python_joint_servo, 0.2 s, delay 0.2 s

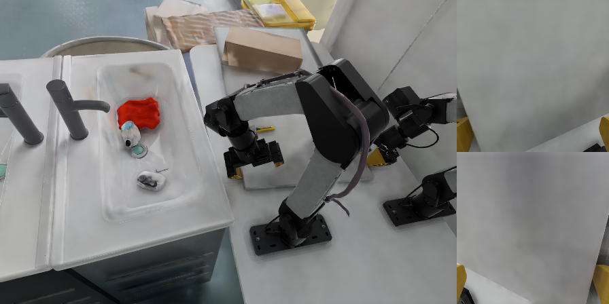R joints 10 71 29 -40 -28 19, 174 -83 38, 4 49 -87, -11 -86 -49, 94. L joints 28 93 47 -61 20 37, 187 231 34, -8 -42 -90, -8 -90 43, 94. Camera -171 467 663, 55 -22 -81, -22 -97 11
right.servo_j([0.179, 1.242, 0.513, -0.696, -0.487, 0.339])
right.gripper.move(0.094)
left.servo_j([0.492, 1.625, 0.829, -1.071, 0.354, 0.638])
left.gripper.move(0.094)

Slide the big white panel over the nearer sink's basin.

right.servo_j([0.204, 1.214, 0.549, -0.719, -0.598, 0.346])
left.servo_j([0.478, 1.604, 0.837, -1.137, 0.503, 0.665])
